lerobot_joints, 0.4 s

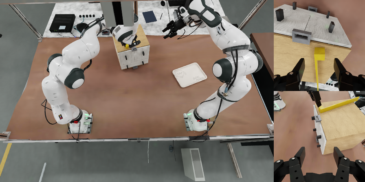R joints 30 4 -19 -101 52 107 -97, 567 -219 429, -3 74 -68, 100 5 1, 65. L joints -62 21 18 -83 15 109 100, 538 75 361, 33 16 -93, -49 87 -2, 61. Camera -274 -8 1192, 41 1 -91, -1 -100 -2
{"right_j1.pos": 29.9, "right_j2.pos": 4.1, "right_j3.pos": -18.9, "right_j4.pos": -101.3, "right_j5.pos": 51.5, "right_j6.pos": 106.7, "right_j7.pos": -97.0, "right_grip.pos": 74, "left_j1.pos": -62.2, "left_j2.pos": 20.6, "left_j3.pos": 17.8, "left_j4.pos": -82.7, "left_j5.pos": 14.8, "left_j6.pos": 109.3, "left_j7.pos": 100.4, "left_grip.pos": 69}

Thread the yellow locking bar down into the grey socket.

{"right_j1.pos": 29.9, "right_j2.pos": 4.1, "right_j3.pos": -18.9, "right_j4.pos": -101.3, "right_j5.pos": 51.5, "right_j6.pos": 106.7, "right_j7.pos": -97.0, "right_grip.pos": 74, "left_j1.pos": -59.6, "left_j2.pos": 24.0, "left_j3.pos": 17.6, "left_j4.pos": -77.5, "left_j5.pos": 11.9, "left_j6.pos": 106.1, "left_j7.pos": 103.9, "left_grip.pos": 70}
